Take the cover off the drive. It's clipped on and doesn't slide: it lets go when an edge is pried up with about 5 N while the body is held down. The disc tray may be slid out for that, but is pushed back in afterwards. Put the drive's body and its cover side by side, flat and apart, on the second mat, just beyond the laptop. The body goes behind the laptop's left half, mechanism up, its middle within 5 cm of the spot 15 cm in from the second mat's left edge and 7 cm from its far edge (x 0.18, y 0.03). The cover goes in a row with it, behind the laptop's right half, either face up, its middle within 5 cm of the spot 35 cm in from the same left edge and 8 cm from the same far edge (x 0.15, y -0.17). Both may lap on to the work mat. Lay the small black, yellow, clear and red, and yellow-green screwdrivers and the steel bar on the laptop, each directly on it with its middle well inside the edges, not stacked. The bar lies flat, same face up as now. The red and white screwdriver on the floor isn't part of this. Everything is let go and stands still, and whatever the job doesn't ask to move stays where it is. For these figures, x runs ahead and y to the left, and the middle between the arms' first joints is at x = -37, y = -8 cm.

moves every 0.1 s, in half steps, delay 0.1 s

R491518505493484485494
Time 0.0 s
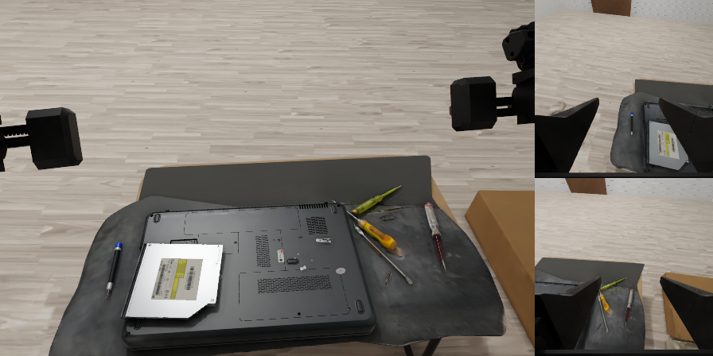C544 R577578366486564575599502516087 L425577342489564576598496518087

R485536511486468469495
R474554518480448454491
R468562520476438449495
R467568521477430451489
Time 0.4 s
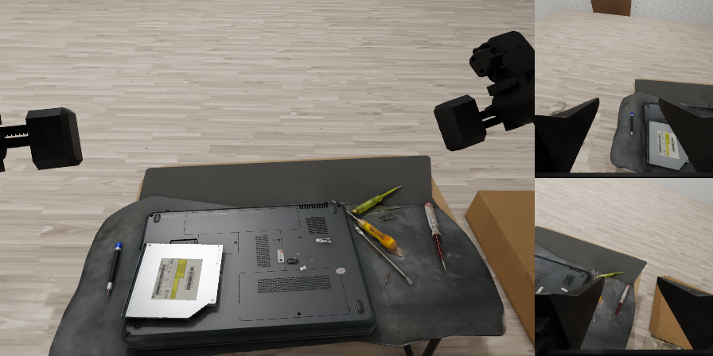C544 R573586368483575564590485542073 L425577342489564576598496518086

R468568520475428453500
R469568522477426459488
R468568520476424463500
R468568520478422467487
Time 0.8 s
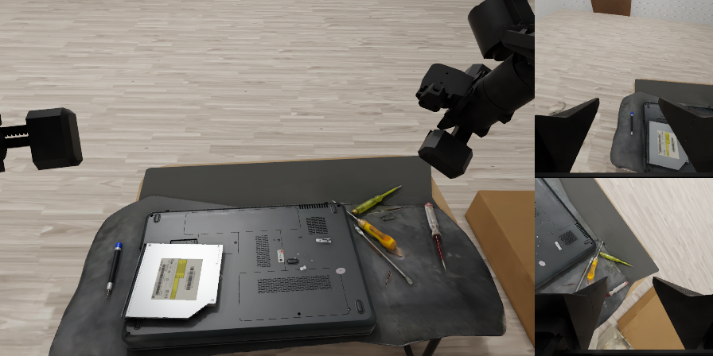C544 R567600372481590540550474583059 L425577342489565576598496518086

R468566520479420471500
R467566521479418477487
R468566520476418482500
R468566520476418489488
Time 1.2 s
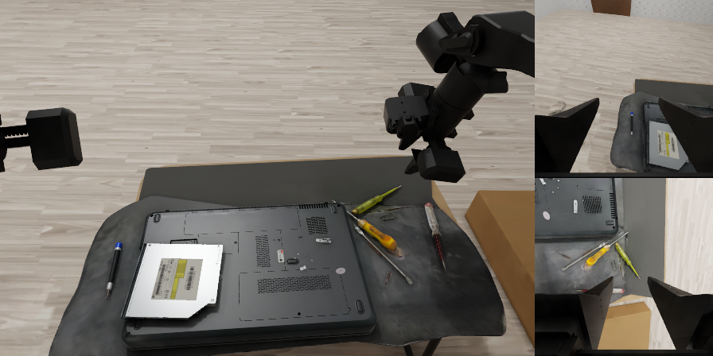C544 R560613377482597514493484598044 L425577342489565576598496518086

R468564520477420494500
R475550514482438497491
R482538510487454500500
R492516507494478500500
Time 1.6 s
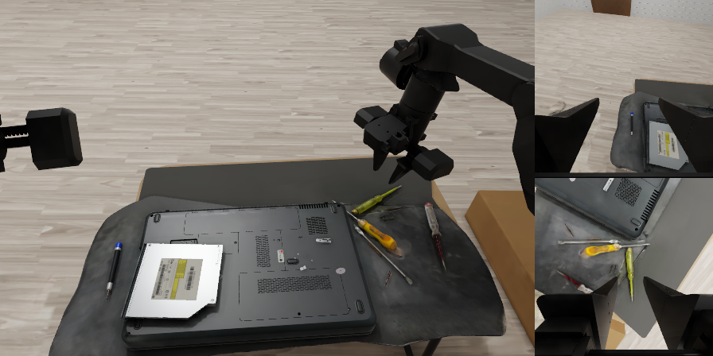C544 R555625380483598491446499584034 L425577342489565576598496518086

R496506501498492501500
hold
hold
hold
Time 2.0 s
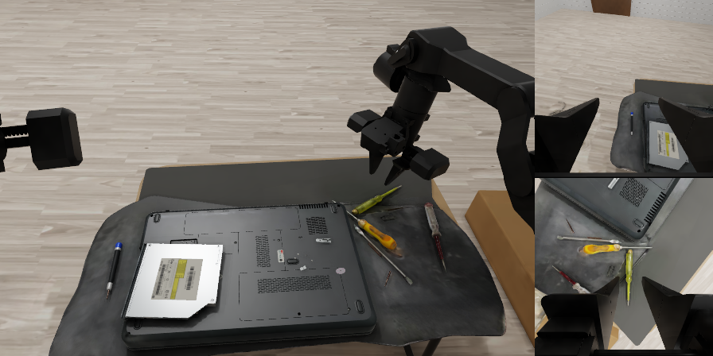C544 R554627380484598488441500581033 L425577342489565576598496518086

hold
R498522501
R494546500
R496562501
R494562500
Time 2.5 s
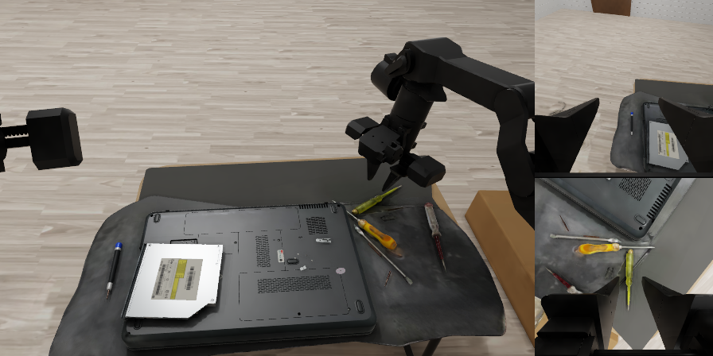C544 R553632380484598488441500580033 L425577342489565576598496518086

R498552501
R498542501
R499532502
R502532501
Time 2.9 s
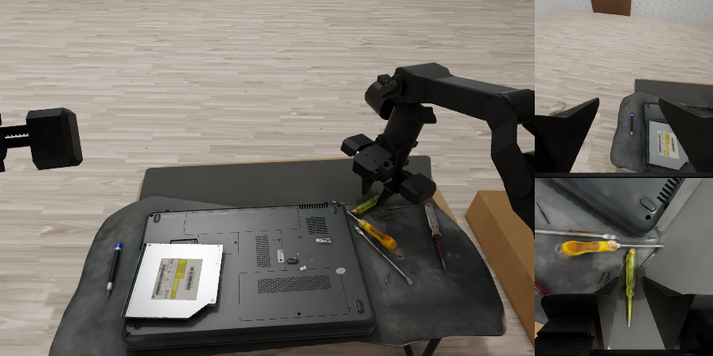C544 R553642380484598488441500580033 L425577342489565576598496518086

R502520501500502500467
R500508500500502500467
R500502500500502500481
R500500500500500500489
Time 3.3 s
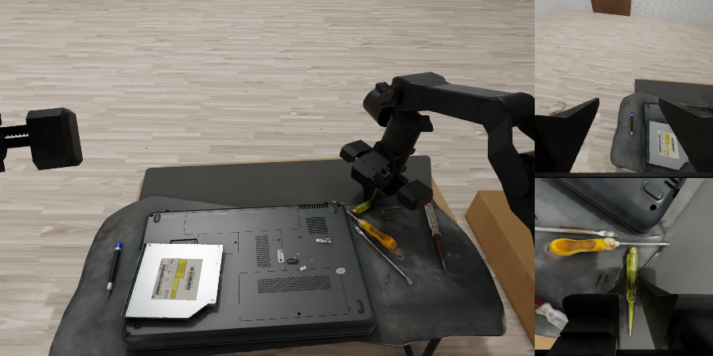C544 R553645380484598488441500581011 L425577342489565576598496518086

R500498500500500500489
R502500499500500500489
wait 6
R501468498
R499434498
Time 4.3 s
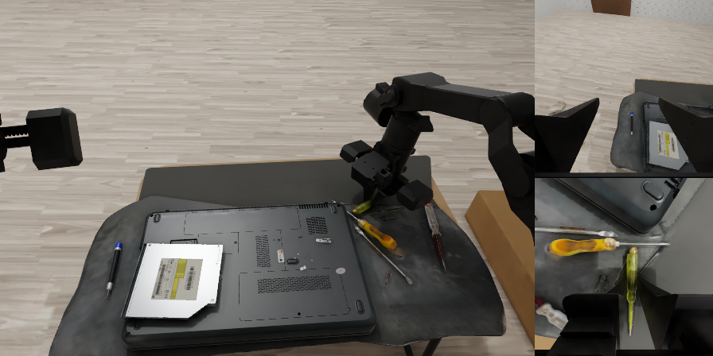C544 R553645380483598488441500581011 L425577342489565576598496518086

R499420498
R501428498
R500460500
R500486500
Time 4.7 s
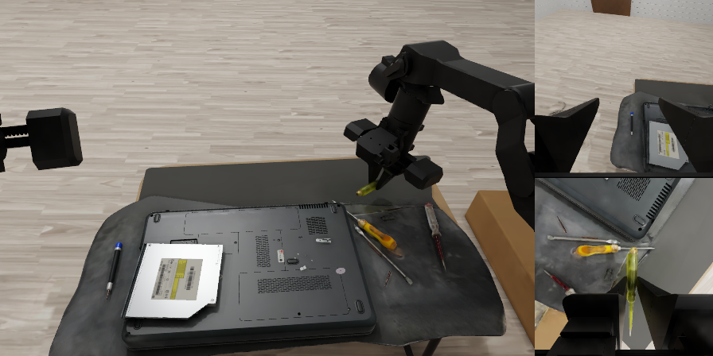C544 R553631380484598488441500581011 L425577342489565576598496518086

hold
hold
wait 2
R470498484499512498490
R441494470499522498490
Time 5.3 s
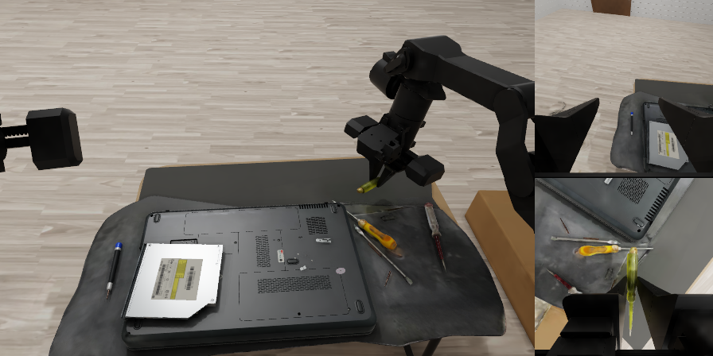C544 R552630380484598488442500581011 L425577342489565576598496518086

R402490452500534500490
R385486443501542502490
R376486435501548502490
R376486435499548502490
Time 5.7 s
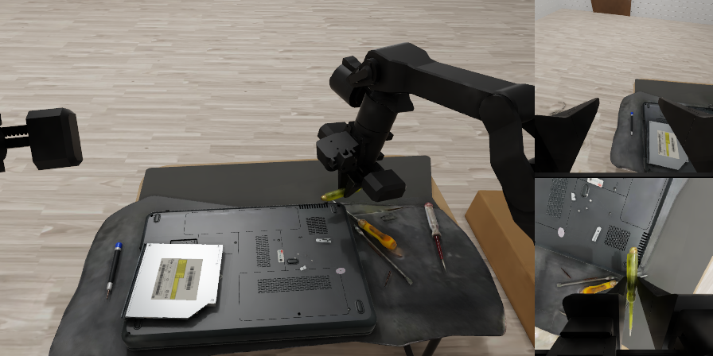C544 R533628370483598493463500593011 L425577342489565576598496518086

R386496442497542505490
R397510450498540507490
R436536469499522504490
R469556486501508502490
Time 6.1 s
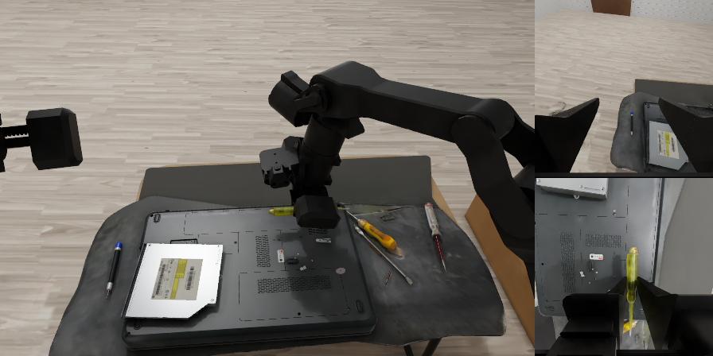C544 R511629359479598498491501600011 L425577342489565576598496518086

R493546498
R496530501
R498510501500500500517
R500504500500500500517
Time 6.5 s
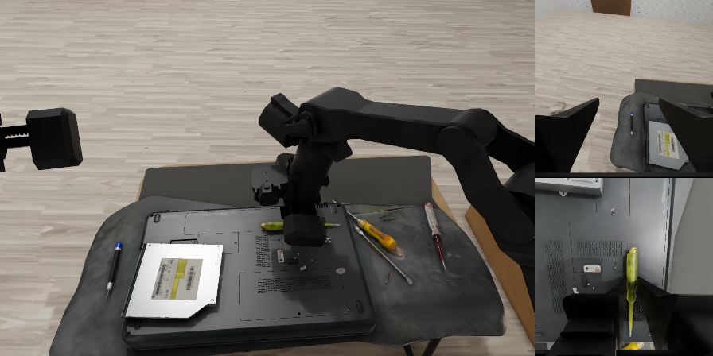C544 R509636358479598498493500600012 L425577342489565576598496518086

R500504500500498500516
hold
hold
hold
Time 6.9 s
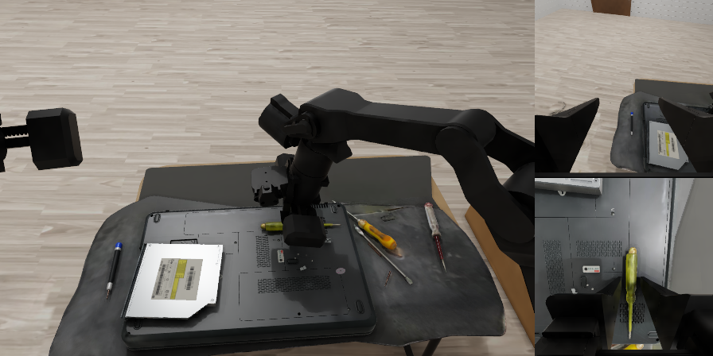C544 R509636358479598498492500600028 L425577342489565576598496518086

hold
R499470498 L510520497493492483495
R499438496 L520540496483484465495
R485426486507480504500 L529564493472472450491
R474436475512458505500 L537574491468464441495
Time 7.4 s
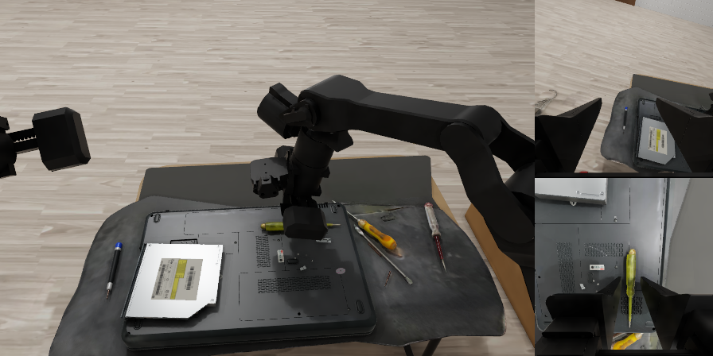C544 R509630357479598498491500600028 L427583341493572569595484527078

R456462465521436508500 L539580490463458440490
R451482461524426511500 L539580490460454443494
R447496457529420512493 L539580490457450448491
R447496455529420512493 L539580490455448453494
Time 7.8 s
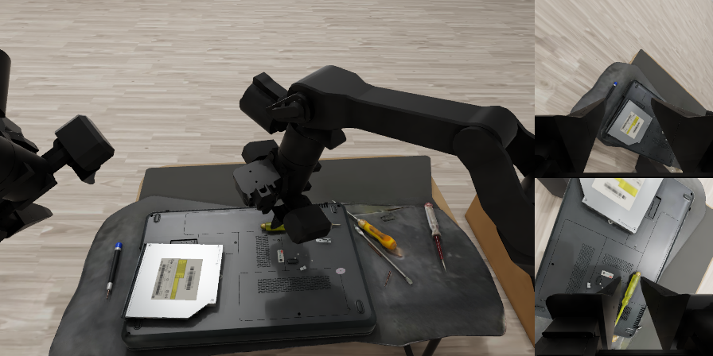C544 R500623351473596500449485585026 L435598339505588547570463561062

R445494456531420512500 L539578490454444459491
R444496454533422511500 L539580490452442464494
R444498454533422511494 L539578490449440469492
R446496454533424511495 L539576490448440474494
